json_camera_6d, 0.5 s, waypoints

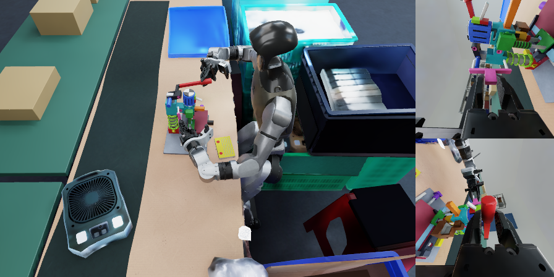R -16 -215 1061, -28 79 -55, -24 -61 -75, 20. L -94 -55 1020, -43 -73 53, 7 56 82, 20. Camera 948, 0 -61 -79
{"right": {"position": [-0.016, -0.215, 1.061], "rotation": [0.927, 0.080, -0.367, -0.245, -0.613, -0.751], "gripper": 0.020}, "left": {"position": [-0.094, -0.055, 1.020], "rotation": [0.901, -0.388, 0.191, 0.068, 0.564, 0.823], "gripper": 0.020}}

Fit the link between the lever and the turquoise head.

{"right": {"position": [-0.016, -0.216, 1.061], "rotation": [0.927, 0.080, -0.367, -0.245, -0.614, -0.751], "gripper": 0.000}, "left": {"position": [-0.100, -0.072, 1.024], "rotation": [0.923, -0.325, 0.208, 0.026, 0.590, 0.807], "gripper": 0.000}}
